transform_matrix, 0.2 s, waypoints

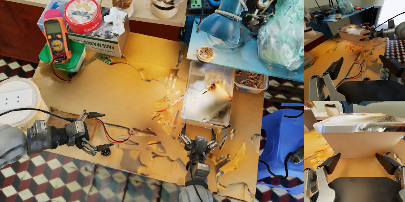R 568 -210 29, 92 5 -39, 5 -100 0, 100. L 441 88 164, 46 -73 -50, -85 -53 0, 100. Camera 244 -103 992, 37 9 -93, 24 -97 0
right matrix: 0.389 0.049 0.920 0.568 0.017 -0.999 0.046 -0.210 0.921 -0.003 -0.389 0.029; gripper: 0.100
left matrix: 0.260 -0.847 0.463 0.441 -0.423 -0.531 -0.734 0.088 0.868 -0.005 -0.496 0.164; gripper: 0.100

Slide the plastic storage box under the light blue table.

right matrix: 0.380 0.042 0.924 0.604 0.010 -0.999 0.041 -0.209 0.925 -0.006 -0.380 0.031
left matrix: 0.261 -0.847 0.463 0.441 -0.422 -0.531 -0.735 0.088 0.868 -0.004 -0.496 0.164
